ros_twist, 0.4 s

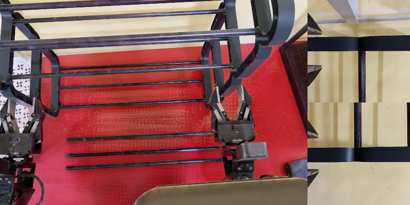R 328 -135 260, 100 0 1, 0 -100 0, 51. L 326 346 258, 100 -5 0, -5 -100 0, 51. Camera 164 50 902, 22 -1 -97, -5 -100 0

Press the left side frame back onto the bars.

right_twist: {linear: {x: -0.049, y: 0.001, z: 0.003}, angular: {x: 0.00, y: 0.00, z: 0.00}}
right_gripper: {position: 0.052}
left_twist: {linear: {x: -0.048, y: 0.001, z: 0.002}, angular: {x: 0.00, y: 0.00, z: 0.00}}
left_gripper: {position: 0.052}
